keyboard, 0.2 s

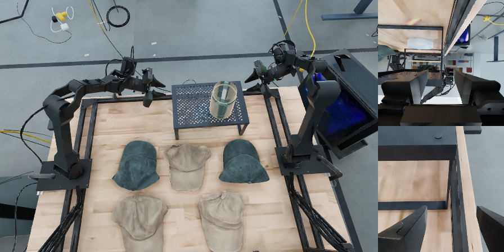R 278 845 629, -78 63 -5, -6 0 100, 44. L -122 838 597, 90 44 6, -8 3 100, 45. Camera 940, 0 90 44, 100 0 0

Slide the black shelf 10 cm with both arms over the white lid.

esc
